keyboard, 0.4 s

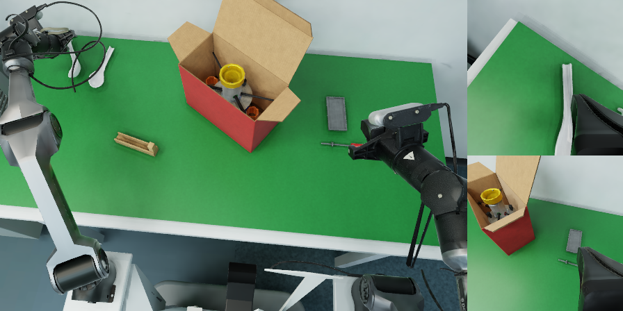R 265 607 308, -21 57 79, 97 0 26, 0. L -479 806 663, 2 80 60, 90 -28 34, 0. Camera 861, 0 93 38, 100 0 0

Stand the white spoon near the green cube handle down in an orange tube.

L> d8 r13 s23 k1 z41
